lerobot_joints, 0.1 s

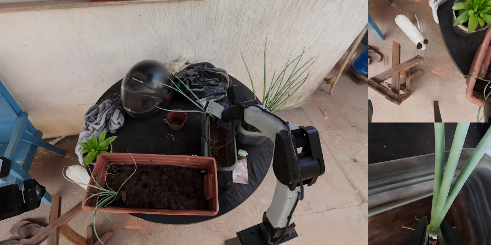R joints -4 112 83 -30 -15 -56, 483 -300 97, 51 22 -83, 75 -59 30, 11. L joints 13 77 98 -84 6 11, 274 356 310, 47 1 -88, 1 -100 -1, 98. Camera 37 -3 800, 55 -17 -82, -30 -95 0
{"right_j1.pos": -4.2, "right_j2.pos": 111.8, "right_j3.pos": 82.6, "right_j4.pos": -30.2, "right_j5.pos": -15.0, "right_j6.pos": -56.4, "right_grip.pos": 11, "left_j1.pos": 13.0, "left_j2.pos": 76.9, "left_j3.pos": 98.2, "left_j4.pos": -83.9, "left_j5.pos": 5.5, "left_j6.pos": 11.1, "left_grip.pos": 100}

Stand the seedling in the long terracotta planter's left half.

{"right_j1.pos": -4.3, "right_j2.pos": 109.4, "right_j3.pos": 82.9, "right_j4.pos": -30.5, "right_j5.pos": -15.2, "right_j6.pos": -56.3, "right_grip.pos": 10, "left_j1.pos": 13.0, "left_j2.pos": 76.9, "left_j3.pos": 98.2, "left_j4.pos": -83.9, "left_j5.pos": 5.5, "left_j6.pos": 11.1, "left_grip.pos": 100}
